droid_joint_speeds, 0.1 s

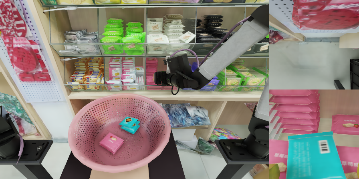R joints 46 99 37 36 34 17, 355 -162 91, 92 15 -37, 15 -99 -2, 75. L joints 41 90 110 -88 17 37, 271 571 307, 47 1 -88, 1 -100 -1, 94. Camera -246 -7 415, 83 0 -56, 0 -100 -1

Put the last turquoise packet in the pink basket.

[0.00, -0.01, 0.00, 0.01, -0.01, 0.00, 0.21, 0.00, 0.00, 0.00, 0.00, 0.00, 0.00, 0.00]
